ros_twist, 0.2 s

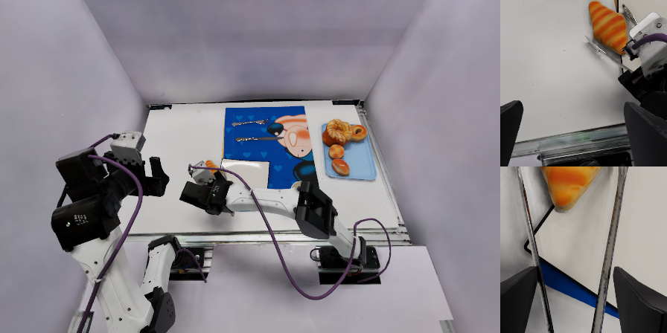R 215 152 103, 66 15 -73, 50 -82 28, 63. L 166 306 335, 80 -13 -58, -16 -99 1, 81. Camera -122 23 863, 51 2 -86, 0 -100 -2

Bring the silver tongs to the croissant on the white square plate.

right_twist: {linear: {x: 0.001, y: 0.001, z: 0.000}, angular: {x: -0.01, y: 0.00, z: 0.02}}
right_gripper: {position: 0.062}
left_twist: {linear: {x: 0.000, y: 0.000, z: 0.000}, angular: {x: 0.00, y: 0.00, z: 0.00}}
left_gripper: {position: 0.081}
